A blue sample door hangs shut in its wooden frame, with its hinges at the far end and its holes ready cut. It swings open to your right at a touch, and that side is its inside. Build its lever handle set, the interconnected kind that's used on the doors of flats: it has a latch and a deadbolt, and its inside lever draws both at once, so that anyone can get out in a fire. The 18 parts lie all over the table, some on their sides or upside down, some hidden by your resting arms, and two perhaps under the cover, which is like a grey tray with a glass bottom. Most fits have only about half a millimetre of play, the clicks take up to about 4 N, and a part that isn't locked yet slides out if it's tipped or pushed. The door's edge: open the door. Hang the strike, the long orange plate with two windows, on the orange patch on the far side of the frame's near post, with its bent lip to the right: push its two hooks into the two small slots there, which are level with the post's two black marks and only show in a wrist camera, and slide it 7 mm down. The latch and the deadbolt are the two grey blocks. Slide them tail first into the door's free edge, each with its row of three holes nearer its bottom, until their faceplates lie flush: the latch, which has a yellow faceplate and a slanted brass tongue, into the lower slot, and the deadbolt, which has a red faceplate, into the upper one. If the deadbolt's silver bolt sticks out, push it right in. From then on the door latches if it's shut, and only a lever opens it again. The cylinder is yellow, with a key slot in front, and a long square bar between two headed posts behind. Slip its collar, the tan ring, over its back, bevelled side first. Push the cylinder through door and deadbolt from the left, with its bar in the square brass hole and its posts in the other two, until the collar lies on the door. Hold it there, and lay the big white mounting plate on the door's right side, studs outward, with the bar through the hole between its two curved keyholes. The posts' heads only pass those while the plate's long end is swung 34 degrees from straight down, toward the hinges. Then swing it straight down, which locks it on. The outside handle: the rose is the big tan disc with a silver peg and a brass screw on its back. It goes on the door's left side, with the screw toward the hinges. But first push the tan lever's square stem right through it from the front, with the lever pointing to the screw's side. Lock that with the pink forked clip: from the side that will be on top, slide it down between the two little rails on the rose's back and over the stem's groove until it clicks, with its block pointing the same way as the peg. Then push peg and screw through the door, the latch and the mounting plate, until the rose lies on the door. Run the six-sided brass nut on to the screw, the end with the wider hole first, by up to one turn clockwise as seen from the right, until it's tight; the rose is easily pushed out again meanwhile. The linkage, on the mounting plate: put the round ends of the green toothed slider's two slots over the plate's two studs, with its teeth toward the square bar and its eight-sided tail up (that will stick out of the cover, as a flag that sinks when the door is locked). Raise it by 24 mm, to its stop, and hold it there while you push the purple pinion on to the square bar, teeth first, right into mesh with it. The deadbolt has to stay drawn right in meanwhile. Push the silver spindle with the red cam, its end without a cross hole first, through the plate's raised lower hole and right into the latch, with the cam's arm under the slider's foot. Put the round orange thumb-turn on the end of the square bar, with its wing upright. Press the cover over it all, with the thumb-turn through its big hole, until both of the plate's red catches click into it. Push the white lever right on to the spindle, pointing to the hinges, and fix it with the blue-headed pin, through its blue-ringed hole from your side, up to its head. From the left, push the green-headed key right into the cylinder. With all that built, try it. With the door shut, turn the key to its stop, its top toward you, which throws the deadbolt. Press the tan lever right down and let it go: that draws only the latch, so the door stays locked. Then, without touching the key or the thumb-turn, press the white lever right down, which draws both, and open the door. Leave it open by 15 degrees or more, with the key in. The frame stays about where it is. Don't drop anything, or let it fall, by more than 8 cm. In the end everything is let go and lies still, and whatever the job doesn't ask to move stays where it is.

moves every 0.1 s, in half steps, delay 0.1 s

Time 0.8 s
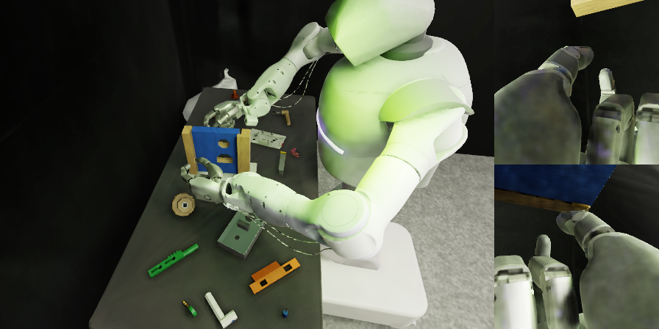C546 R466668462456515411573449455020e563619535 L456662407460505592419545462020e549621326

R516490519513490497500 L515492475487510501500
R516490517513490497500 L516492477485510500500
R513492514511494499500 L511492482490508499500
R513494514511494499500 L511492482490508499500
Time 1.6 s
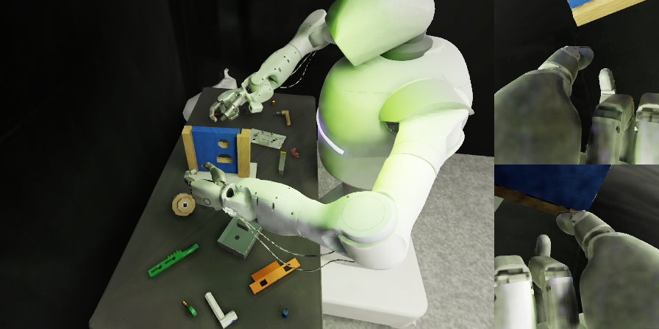C546 R472664469469533411577454456020e569610542 L462659399473522594414538467020e554611317

R511492513511494499500 L511494482490506499500
R514492516511492497500 L516492479487510501500
R516490519513490497500 L515492475485510500500
R518490519513490497500 L514492477485510500500
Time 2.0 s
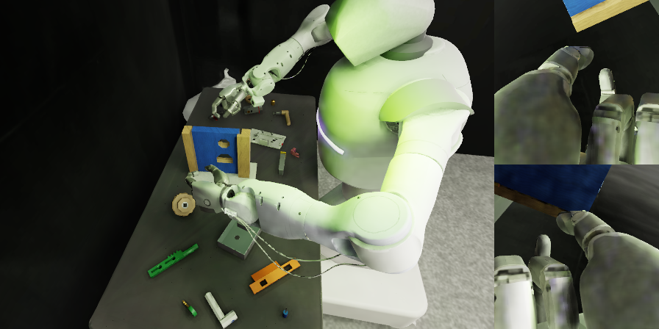C546 R475663472474541412579457457020e572606544 L465657395479530593412535469020e557608314

R511492513511494499500 L511494482491508502500
R511494513511494499500 L513494483492508500500
R517492515511490497500 L516492479488508499500
R516490519513490497500 L514490477485508500500
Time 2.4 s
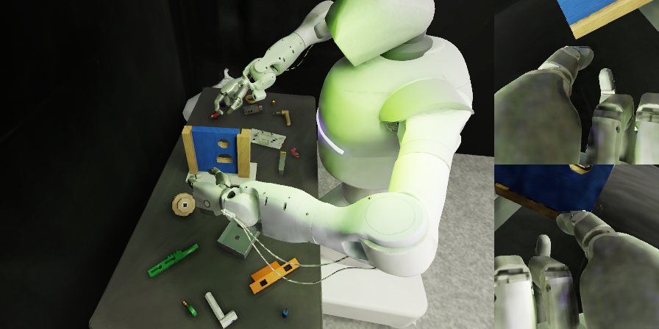C546 R478661475480549415581459458020e575603546 L468656391485538591410533472020e561605311

R516490519513492497500 L514492477485510500500
R513492514511494499500 L511494482489508501500
R513494514511492499500 L513494483489508501500
R514492516513492497500 L516492479488510499500
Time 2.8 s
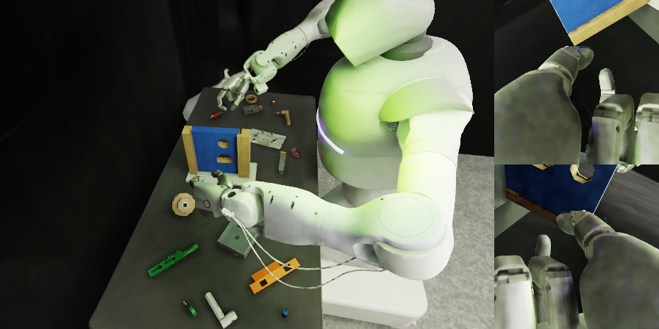C546 R481659478486556418583462460020e578601547 L471654387491546588408530475020e564602309

R516490519513492497500 L514492477488510499500
R516490517513490497500 L514492477487510501500
R511494513511492499500 L513494483489506501500
R511492513511494499500 L513494483489506501500
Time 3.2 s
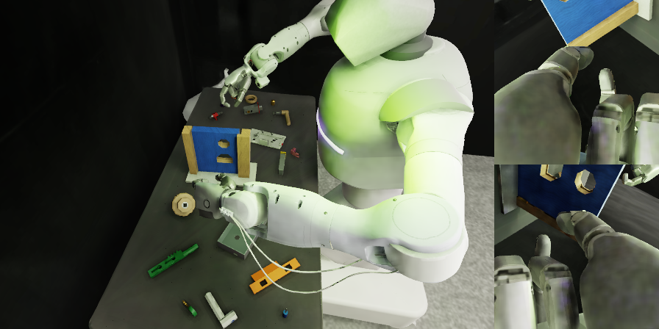C546 R484657481493564423585464462020e581599548 L474653382497554584406528479020e567600307

R516492517511492497500 L516492479487510501500
R516490519513490497500 L514492477487510501500
R516490517513490497500 L514492477488510499500
R511492511509494498500 L511494482490508499500
